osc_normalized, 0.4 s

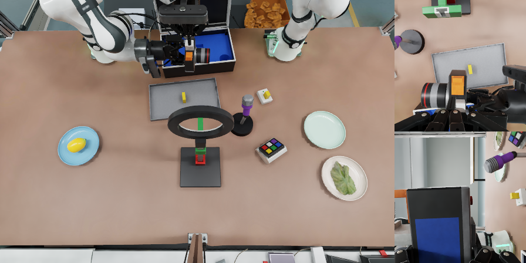R 270 -3 322, 7 100 2, 0 2 -100, 73. L 312 -13 423, 4 2 -100, -5 -100 -2, 1. Camera 820 19 943, -33 -1 -94, 0 100 -1

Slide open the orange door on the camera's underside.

[0.000, 0.000, 0.000, 0.000, 0.000, 0.000, 0.28, 0.030, -0.036, -0.104, 0.000, 0.000, 0.000, 1.00]
